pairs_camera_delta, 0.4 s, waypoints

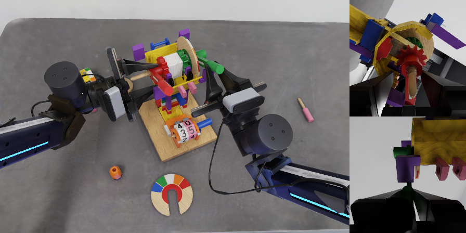R 79 -102 548, -41 -88 23, -90 35 -24, 18. L -45 -90 585, 93 -32 20, -18 -85 -50, 43. Camera 700, 2 -51 -86

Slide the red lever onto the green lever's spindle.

R: grip=-18 | L: position x=-13 y=-10 z=+8 rotation rx=-0.6 ry=-2.1 rz=-3.7 grip=+3
